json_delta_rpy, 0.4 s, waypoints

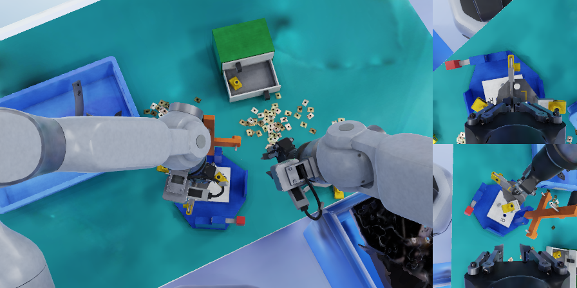R 383 -101 208, 21 34 -92, 87 36 33, 29. L 378 41 110, 0 -6 -100, 23 97 -5, 4. Camera 115 3 1254, 29 0 -96, -2 -100 0

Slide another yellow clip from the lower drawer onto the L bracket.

{"right": {"position": {"x": 3.6, "y": -33.0, "z": -3.2}, "rotation": {"roll": -6.2, "pitch": -7.0, "yaw": 15.3}, "grip": 0.33}, "left": {"position": {"x": 7.9, "y": -34.3, "z": -17.0}, "rotation": {"roll": 3.0, "pitch": 0.7, "yaw": 9.1}, "grip": 0.00}}
